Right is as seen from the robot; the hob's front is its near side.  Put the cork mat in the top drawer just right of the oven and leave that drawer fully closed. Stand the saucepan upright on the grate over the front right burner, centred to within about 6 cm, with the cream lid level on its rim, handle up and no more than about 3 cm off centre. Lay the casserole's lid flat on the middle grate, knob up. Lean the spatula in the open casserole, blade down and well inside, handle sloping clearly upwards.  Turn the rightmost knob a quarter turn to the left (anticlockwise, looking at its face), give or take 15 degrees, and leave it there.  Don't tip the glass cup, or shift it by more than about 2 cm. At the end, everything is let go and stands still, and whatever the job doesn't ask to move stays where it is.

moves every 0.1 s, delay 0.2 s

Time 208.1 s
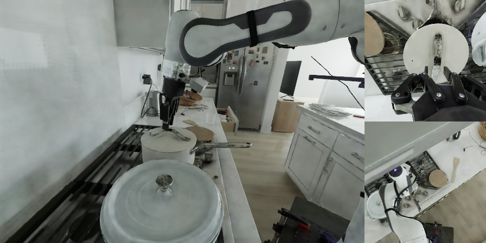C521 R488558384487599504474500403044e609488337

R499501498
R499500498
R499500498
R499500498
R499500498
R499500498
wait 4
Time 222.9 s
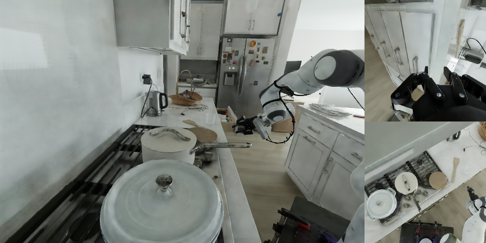C521 R590608500428556540441420506044e630503378

R491529537502499506500
R489531539503499506500
R488535541503499506500
R488528535503498506500
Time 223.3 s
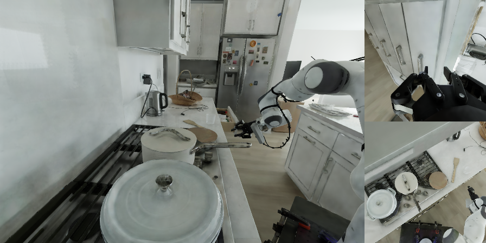C521 R591618508428554543444418508044e630512386

R488530535503498506500
R489528535503498506500
R489526534503498506500
R489524532503498506500
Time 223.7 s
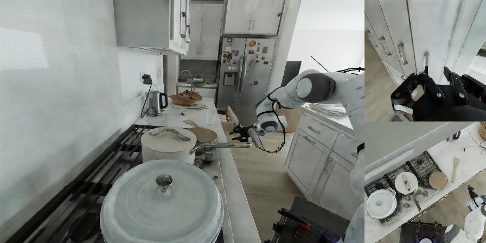C521 R591628514427552544445417508044e630521393

R489519528503498505500
R488515525503498505500
R488512522502498505500
R489509520502498505500
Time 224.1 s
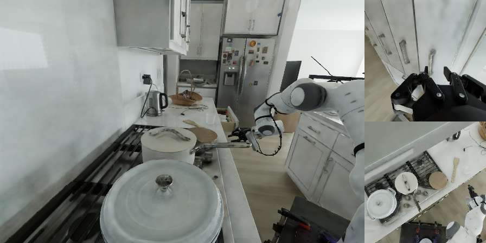C521 R591635519427551545446416508044e630529397

R489508518502498505500
R490508517502498505500
R489507516502498505500
R489508516502498505500
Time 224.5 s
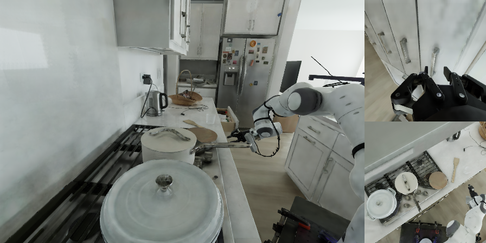C521 R590639522427551546446416507044e630534399

R489506514502498505500
R489504512501498505500
R490501511501498505500
R490499510501498505500
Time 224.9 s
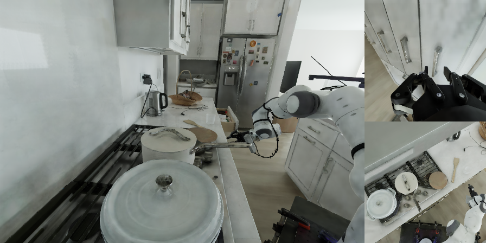C521 R590641524427550546447416507044e630537401

R490498509501498505500
R490499508501498505500
R489499508501498505500
R489499507501497504500
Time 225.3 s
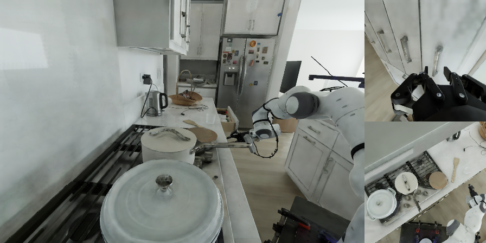C521 R590641525427550547447415507044e630538401

R489499507501497504500
R490499507501497504500
R490500507501497504500
R490500507501497504500
R490500507501497504500
R490500507501497504500
R490500507501497504500
R492500506501498504500
R494500506
R497498505
R498497504
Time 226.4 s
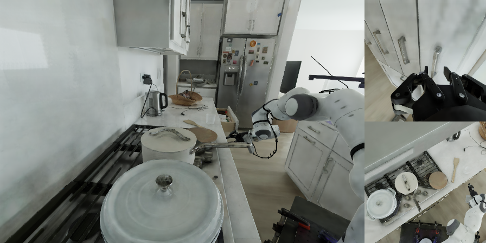C521 R588642525424547546450414506044e631540402

R498496503
R498496502
R498496501
R499496501
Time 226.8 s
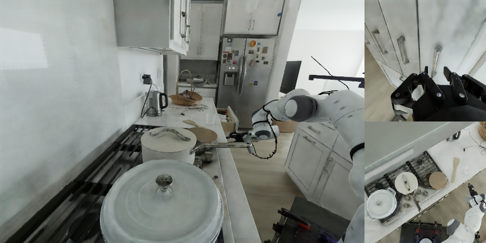C521 R588642526424546546450413505044e631541402

R499497501
R499497500
R499498500
R499498500
R499498500
R499498500
R499498500
R500498500
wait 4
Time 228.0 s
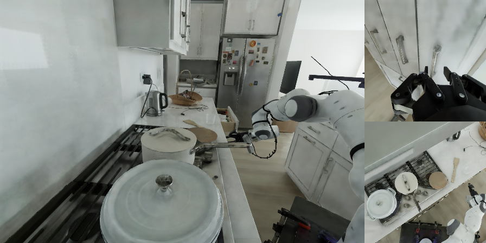C521 R588641527424546546451413505044e631542402

hold
R491504502
R483508504
R473514508
R468520511
R470522513
R474522515499502497500
R479520516500502497500
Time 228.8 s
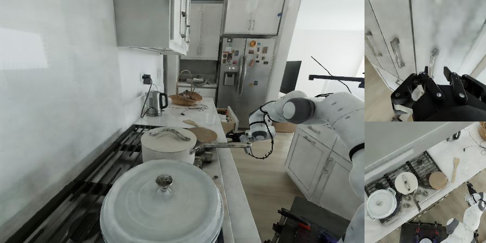C521 R581643527422544544453412504044e629545403

R482518517500502497500
R489514515500502497500
R494511511500502497500
R494508507500501497460
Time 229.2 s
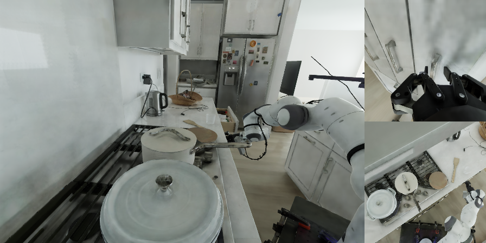C521 R574646530422544544453412505044e626551404

R493506505500501497460
R494505504500501497460
R495506503500501497469
R496505502500501497478
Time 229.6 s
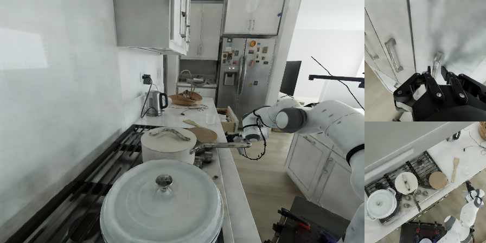C521 R574648532422544544452412505026e626555404

R493501502501501498488
R493501502501501498488
R493501502501501498488
R493501502
R493501502
R493501502
R493501502
R503501502
R513501501
R528501499
R543501498
R542501498
R553501497
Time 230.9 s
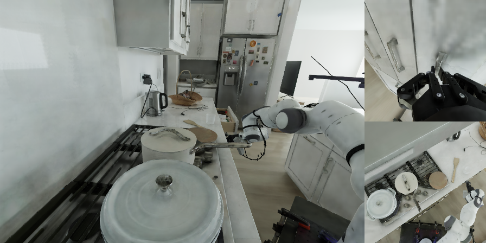C521 R575649532423545544452412505012e626555404

R561501496501502496490
R567501496501502495490
R558501497501502495490
R561501497501503495490
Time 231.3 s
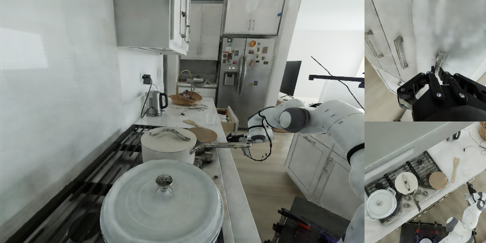C521 R584649531421543543454411505012e631554405

R562501497501503495490
R563501496501503495490
R553501497501503495490
R555501497501503494490
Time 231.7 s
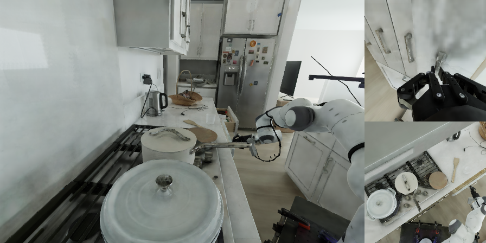C521 R597649529421543543454411505012e637553405

R557501497502503494490
R560501497502503495490
R552501498502503495490
R555501497502503495490
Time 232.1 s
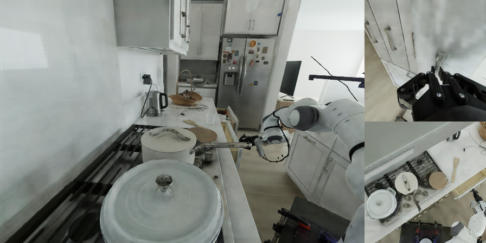C521 R609649528421543543454411505012e642552404

R558501497501503495490
R560501497501502495490
R551501498501502495490
R551501498501502495490
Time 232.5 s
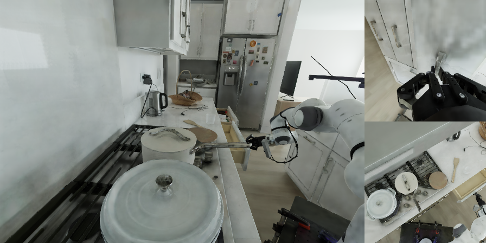C521 R621649527421543543454411505012e647552403

R548501498501501495490
R544501498501501496490
R539501499501500497490
R532501499501500497490
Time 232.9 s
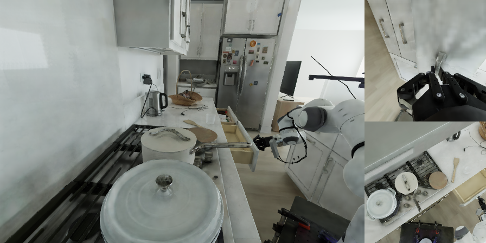C521 R634649526423545545453412506012e652552403

R527501500
R522501500
R519501501
R517501501
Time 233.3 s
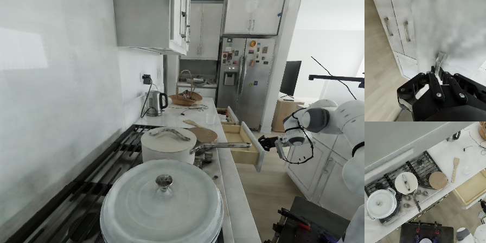C521 R642649525423545545452412506012e655553402

R516501501
R517501501
R518501501
R518501501
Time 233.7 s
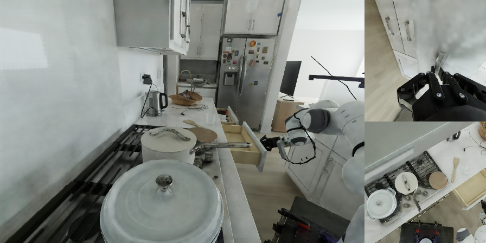C521 R645649525423545545452412506012e657554402

R516501501501500498532
R513501501500500498532
R511501501500500498531
R506502501500499498522
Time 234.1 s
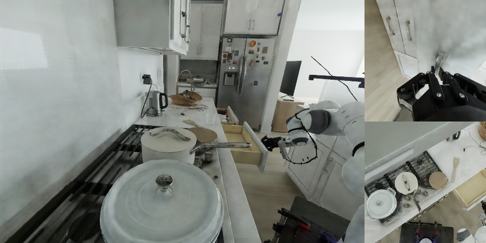C521 R647649525423545545452412506017e658555402

R501503500500499498513
R500503500
R500504500
R500504500
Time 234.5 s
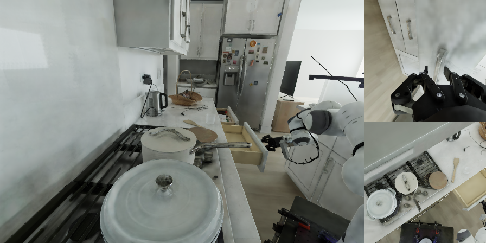C521 R649648525424545546452413505044e658555401

R500504500
R500503500
R500503500
R499503500
R499503500
R499503500
R499503500
R499503500
R499503500
R499502501
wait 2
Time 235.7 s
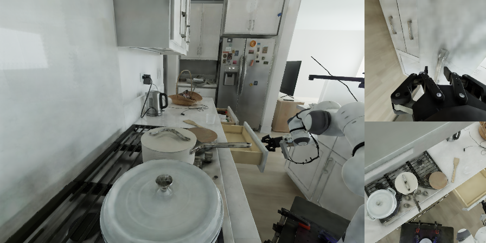C521 R649649525424546545450413505044e658555401

hold
hold
R511493494
R520487488
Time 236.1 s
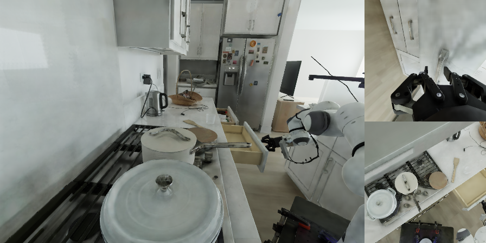C521 R649649525424547545450414505044e658555402

R524468477
R524449468
R516432459
R506422451
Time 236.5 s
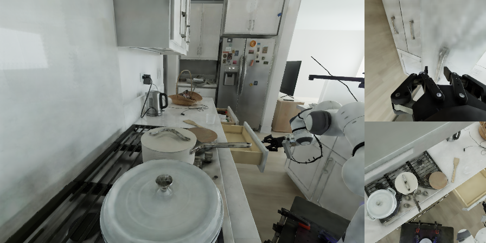C521 R654647523424547545450414505044e659553401

R497440457
R483444451
R473448445
R464456444
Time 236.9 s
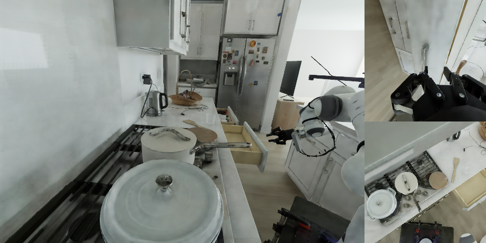C521 R660628517424546546450413506044e660536396

R458461445
R457467447
R466478457
R466482460501501498500
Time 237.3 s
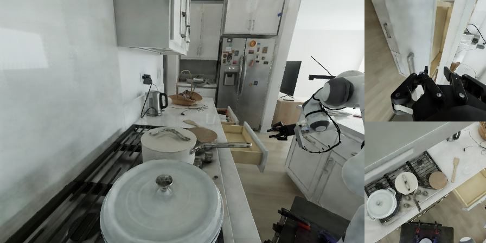C521 R652616507422545544452412505044e656520389

R465483461501502498500
R461482461502502498500
R467484467502503497500
R465482467502503497500
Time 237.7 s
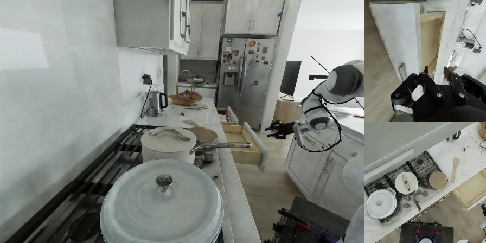C521 R644611499422545543452412506044e652511383

R463481466502503498500
R460479463503503498500
R467483467503502498500
R466483466502502497500
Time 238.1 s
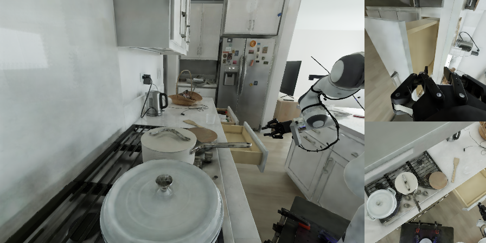C521 R633606492422546543452412506044e647503376

R465482465502502497500
R462481463502502498500
R468484468502502498500
R467485466502502498500
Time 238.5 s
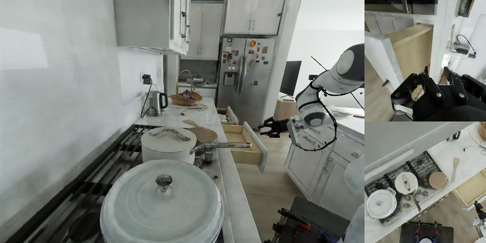C521 R624602486422545542452412506044e644497370

R466486466502501498500
R461486463501501498500
R468489468
R466490467501500498500
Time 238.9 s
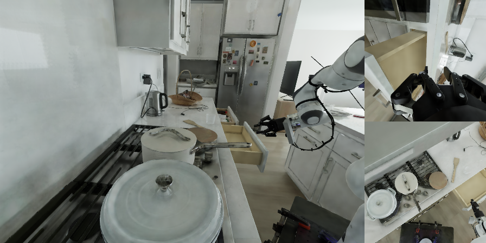C521 R615598480421545542453412505044e641493363

R465490467500498499500
R461490465499498500500
R468492470
R466494470498498501500
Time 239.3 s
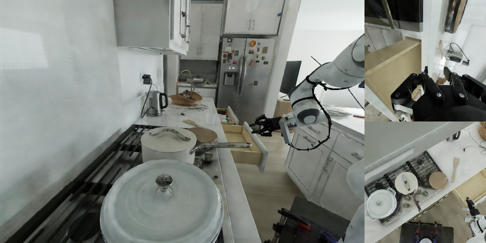C521 R603595473419544539454411504044e638490357

R464495469498497501500
R460495468497496502500
R466495472497497502500
R464495471497495503500
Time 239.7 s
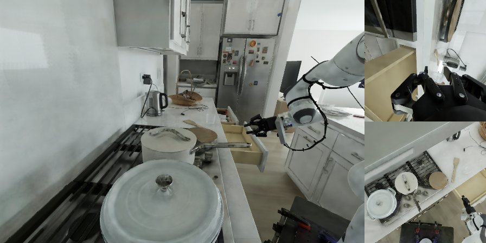C521 R593593467416543534455411503044e636488354

R462495470497494504500
R458495468496493504500
R466496473497495503500
R465497473497494504500
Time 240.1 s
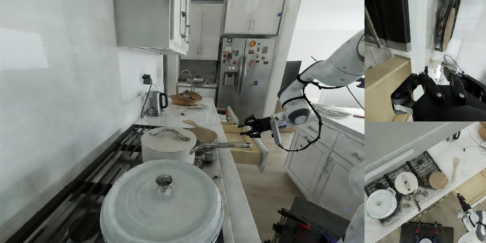C521 R583593462413541528458409503044e635488353

R466497473497494504500
R467498474497494504500
R470500477497495503500
R476501481497497503500
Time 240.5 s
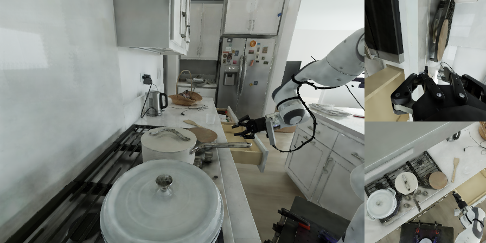C521 R571592456410538519462408502044e633488353

R480501484497498502500
R483501486498498502500
R484501487498498502500
R485501488
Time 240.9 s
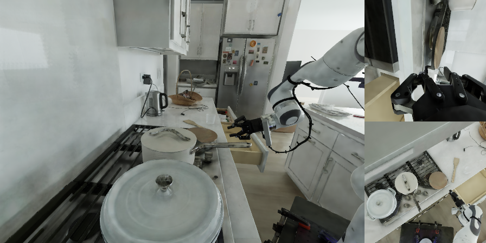C521 R565591452408537514463407503044e632488354

R486501489498499502500
R487501490
R487500490499499502500
R488500491
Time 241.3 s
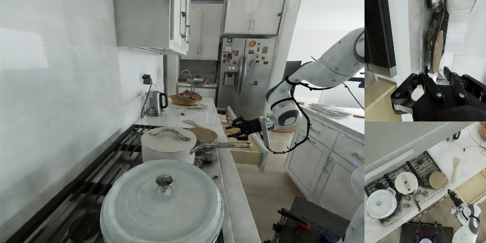C521 R562592450407535511465406503044e631488354

R491500493
R493501494
R495501495
R495500495
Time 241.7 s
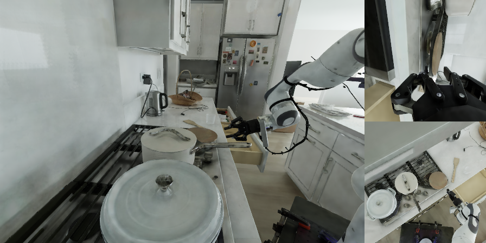C521 R560592449407534509466406503044e631488354

R495500495
R495500495
R495500495
R495500495
R496501495
R499502496
R501502497
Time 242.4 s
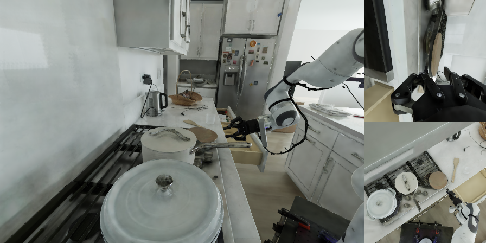C521 R558591449406534509467406503044e631489354

R503501499
R503500500
R503500500
R502499500
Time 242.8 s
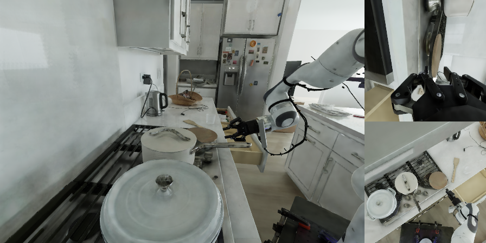C521 R558592448406533509467406504044e631489354

R502499500
R502499500
R502499500
R502499500
R502499500
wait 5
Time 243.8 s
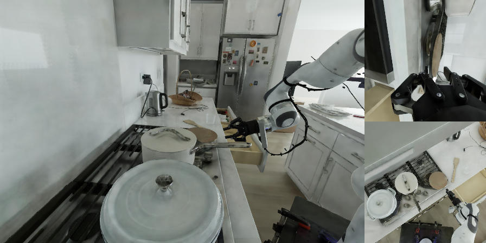C521 R558592448406534510466406503044e631488354

hold
hold
hold
hold
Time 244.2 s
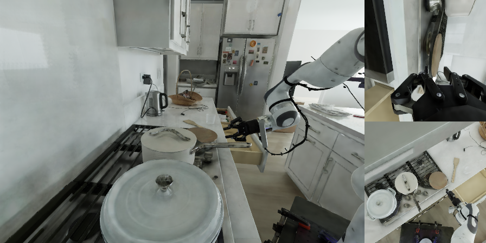C521 R558591448406534510466406503044e631488353

R491505501
R482509500
R472514500
R466518500
R465517502
R468515505
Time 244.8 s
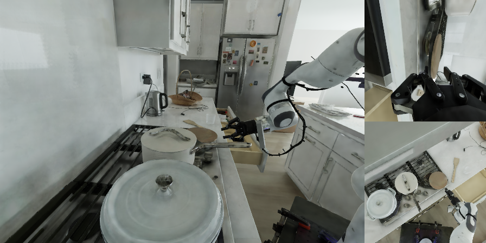C521 R554592447406534511467406503044e630488354

R470511509
R471508512
R478507512
R485506511
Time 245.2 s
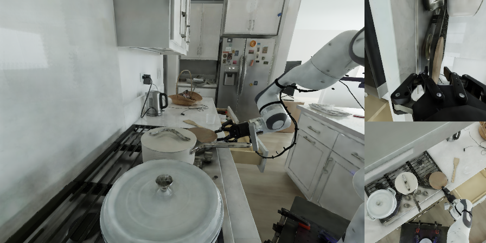C521 R546595445407534511466406504044e628489356

R491506511499499500460
R493506510499499500460
R494505510499499500460
R494506509499499500469
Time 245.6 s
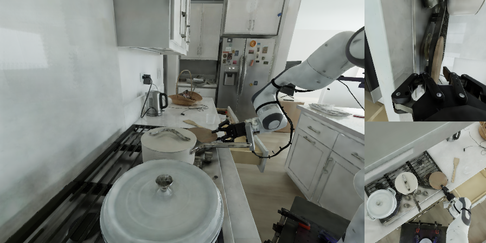C521 R543595446407534510466406503040e627490357

R494505508499499500478
R494505508499499500485
R494506507499499500485
R495507507499499500485
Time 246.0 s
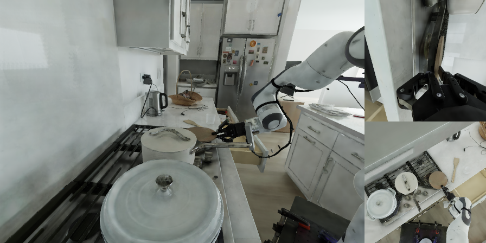C521 R543595447407534511466406503015e626490357

R495507506
R495508506
R495508506
R495508506
R498496506
R501484505
R512469506498500499490
R523457506498501498490
R536459508498502497490
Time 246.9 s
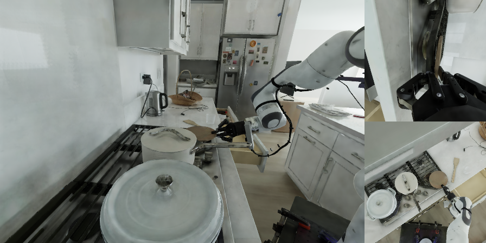C521 R542594448406533511467406502014e626490357

R545465508498504497488
R550475507497504497491
R538486501497503498492
R536488501496503498492
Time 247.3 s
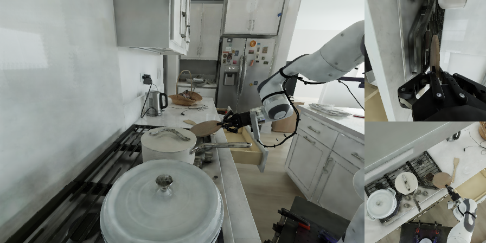C521 R551582453408536515465407503008e629487350

R535486502496503498492
R540483505496504498492
R532484503497503499492
R532486508497505499492
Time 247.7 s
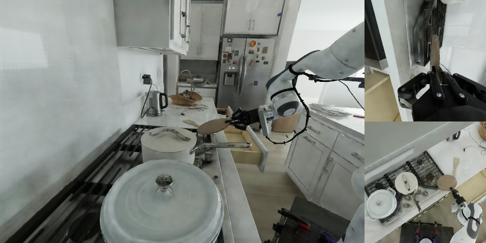C521 R561580455410538519462408506008e632486346

R532489513496507499492
R536491519496509498492
R528493515496507498492
R526495522496508498492
